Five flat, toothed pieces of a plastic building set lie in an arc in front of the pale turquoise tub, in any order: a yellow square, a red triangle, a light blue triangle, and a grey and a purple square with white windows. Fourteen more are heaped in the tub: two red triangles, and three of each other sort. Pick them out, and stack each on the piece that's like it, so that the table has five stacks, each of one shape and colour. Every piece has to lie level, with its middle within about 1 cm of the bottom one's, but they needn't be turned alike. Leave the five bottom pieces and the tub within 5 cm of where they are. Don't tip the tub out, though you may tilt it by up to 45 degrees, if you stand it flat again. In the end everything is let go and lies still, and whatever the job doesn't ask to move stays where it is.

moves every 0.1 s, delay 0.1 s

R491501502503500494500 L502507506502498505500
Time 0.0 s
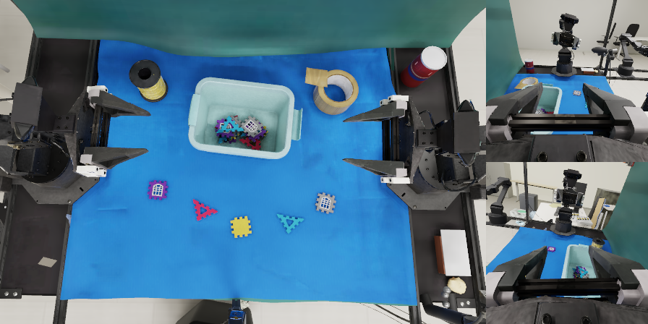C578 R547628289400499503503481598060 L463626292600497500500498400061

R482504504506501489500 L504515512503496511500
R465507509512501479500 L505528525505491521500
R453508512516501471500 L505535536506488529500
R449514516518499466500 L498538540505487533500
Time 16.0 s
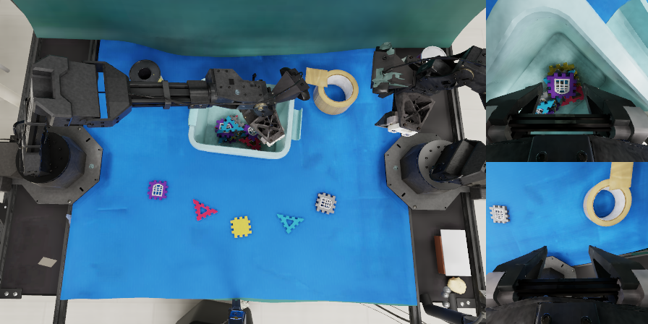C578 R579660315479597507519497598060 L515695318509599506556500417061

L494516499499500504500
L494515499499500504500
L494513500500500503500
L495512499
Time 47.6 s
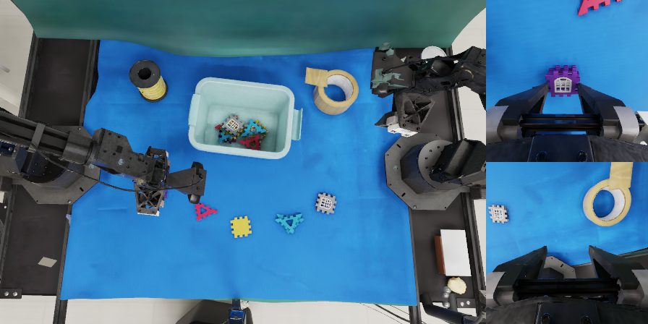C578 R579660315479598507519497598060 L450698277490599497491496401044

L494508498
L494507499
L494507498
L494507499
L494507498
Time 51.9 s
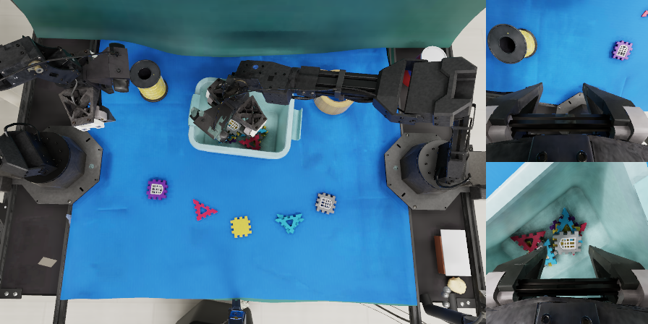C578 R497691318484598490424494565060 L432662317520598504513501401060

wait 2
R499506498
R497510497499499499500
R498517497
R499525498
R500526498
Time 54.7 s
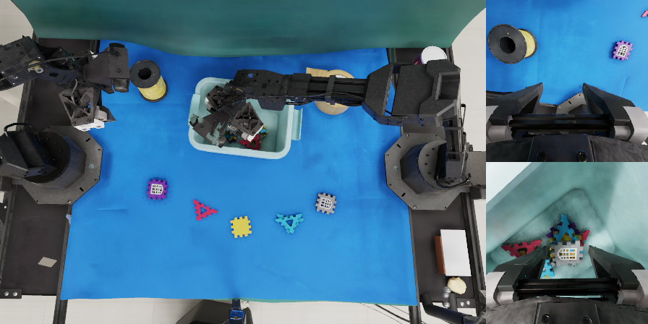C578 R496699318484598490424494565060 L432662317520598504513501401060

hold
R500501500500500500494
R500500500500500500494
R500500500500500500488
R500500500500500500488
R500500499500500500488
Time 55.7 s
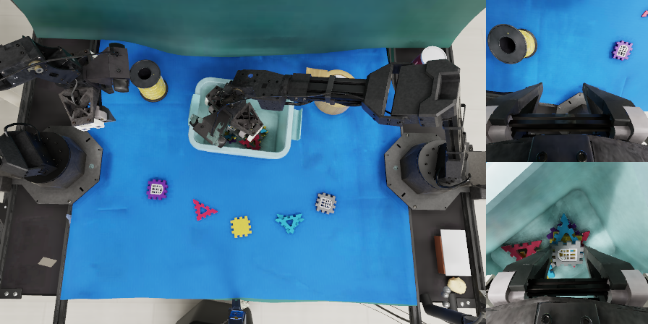C578 R496699318484598490424494564044 L432662317520598504513501401060

R500500500500500500494
R500500500500500500504
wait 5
R500488501
R500476500
R501452500
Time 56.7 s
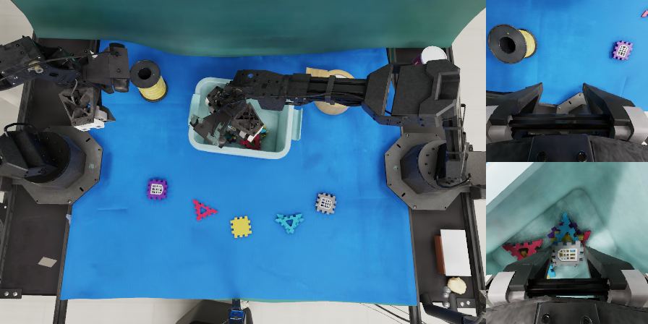C578 R497699317486598489423496564044 L432662317520598504513501401060

R498428499
R511422488501500504500
R524429475501500504500
R539446463502497502500
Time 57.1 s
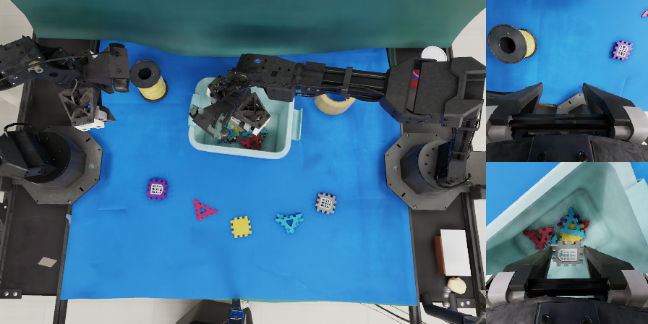C578 R500681315486598489424497565044 L432662317520598504513501401060

R548462454503494500500
R553476451504492499500
R555485451504491499500
R556495452504489499500
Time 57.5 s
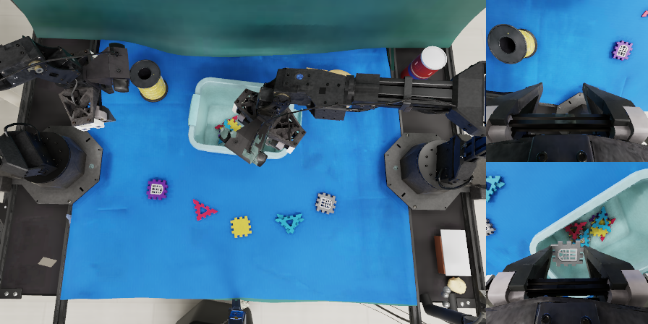C578 R516669300488599491419495559044 L432662317520598504513501401060

R556501453504489498500
R555510453505488498500
R555516454505488497500
R553526456504488497500
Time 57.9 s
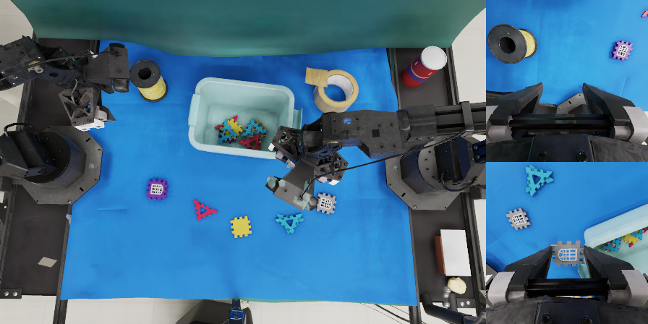C578 R536670283491599495412495547044 L432662317520598504513501401060

R551532459504489497500
R544544465504490497500
R538552469503490497500
R526553480502492497500
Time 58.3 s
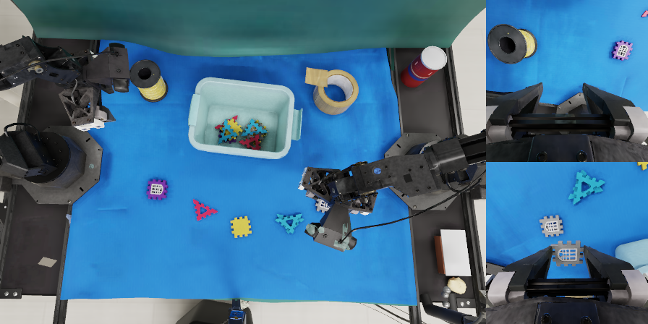C578 R552681269495600498406496534044 L432662317520598504513501401060

R517551488502494497500
R509541496502498498500
R505532499
R503522500
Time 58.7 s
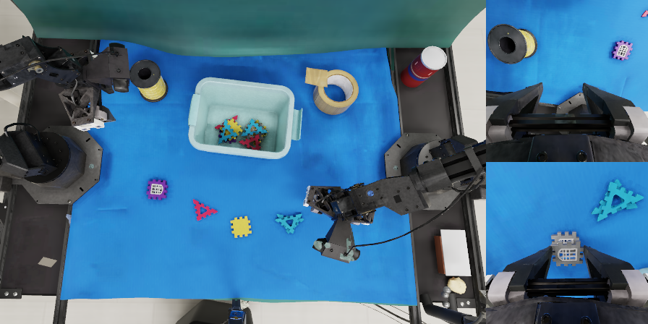C578 R557696264497600499404497529044 L432662317520598504513501401060

R503516501
R503510500
R503506500
R504505500
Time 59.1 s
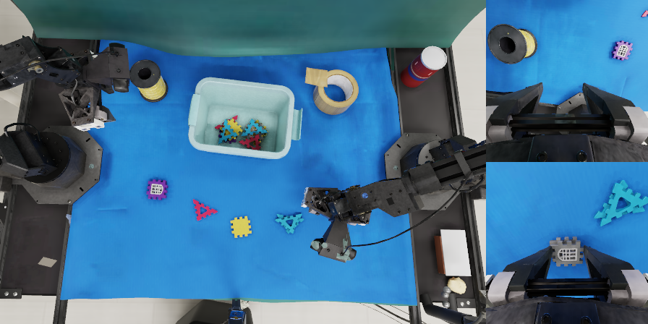C578 R557700264496600499404497529044 L432662317520598504513501401060

R503505500
R503505501
R502503501
R502502500
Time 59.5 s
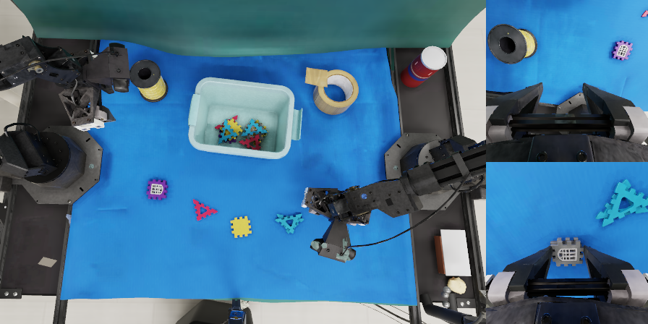C578 R558701264497600500404497529044 L432662317520598504513501401060

hold
hold
hold
hold
R500499500500499500518
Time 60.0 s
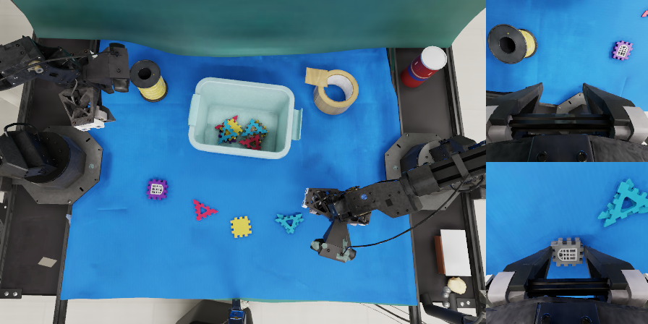C578 R558701264498600500404498529044 L432662317520598504513501401060

R500499500500499500518
R500498501500500500512
R499497500
R499487500
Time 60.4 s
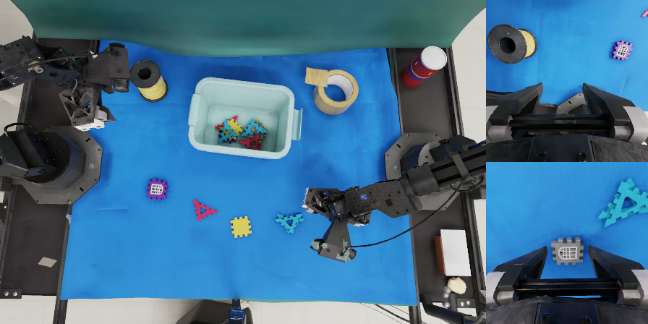C578 R558701264498600500404498529060 L432662317520598504513501401060

R498477501499499501500
R488456506496500503500
R478441511494501505500
R465439522492502505500
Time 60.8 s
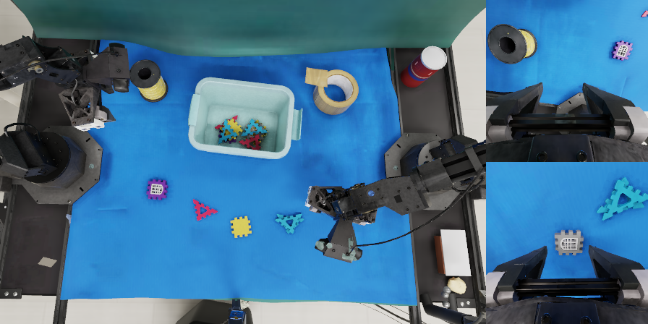C578 R558693265498600498404499527060 L432662317520598504513501401060

R457443529491502505500
R449454536490503506500
R444460539490503507500
R442471542489503506500
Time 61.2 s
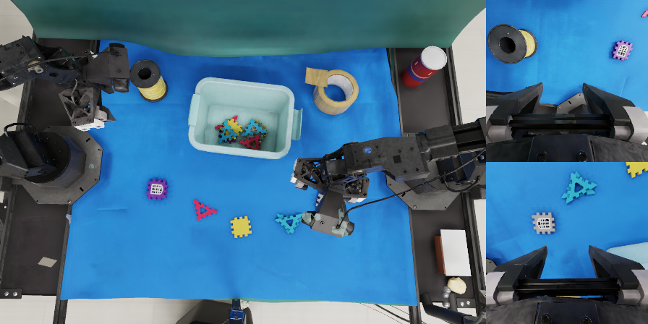C578 R544676276493599489404497528060 L432662317520598504513501401060

R440477543489503506500
R439484545489503507500
R439489545489502507500
R439497545489502507500
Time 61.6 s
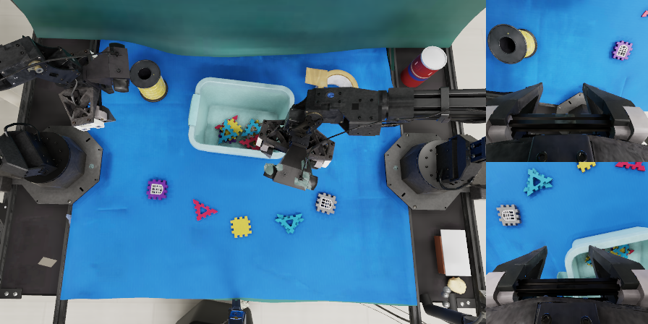C578 R525671290488597477405495530060 L432662317520598504513501401060

R440502545490502507500
R443512543491502506500
R445520541491502506500
R458525531493501506500
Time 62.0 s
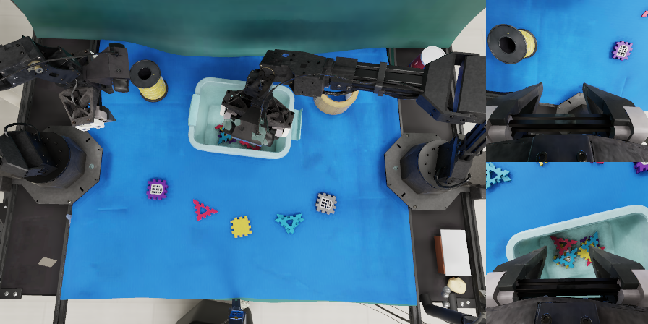C578 R506676305483593466406494532060 L432662317520598504513501401060

R470526522495501505500
R482517512497501505500
R489510506498501504500
R492498505500501504500
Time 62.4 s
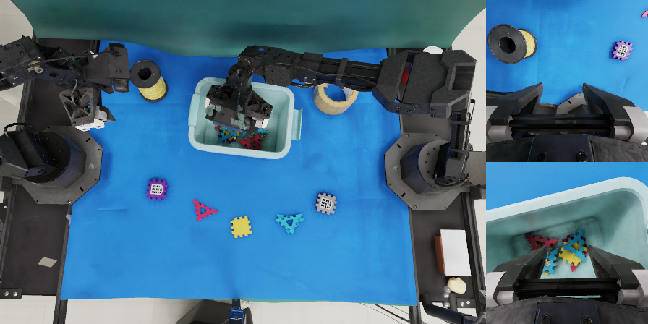C578 R498688312481590461406495533060 L432662317520598504513501401060

R494493504500501503500
R495490503500500503500
R496490504500501503500
R496489504500501503500
